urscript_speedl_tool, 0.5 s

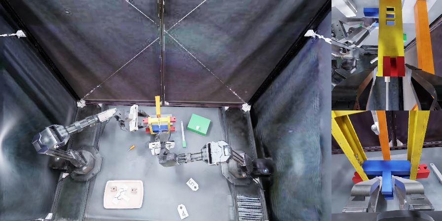R -33 1154 424, -11 41 91, 99 13 6, 18. L -98 1038 460, 77 64 5, -6 0 100, 42. Camera 1236, 0 89 45, 100 0 0

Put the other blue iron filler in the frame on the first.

speedl(in_tool([-0.012, 0.001, 0.007, -0.08, 0.00, -0.17]), a=5) # right
rq_move(255) # right
speedl(in_tool([0.000, 0.000, 0.000, 0.00, 0.00, 0.00]), a=5) # left
rq_move(253) # left
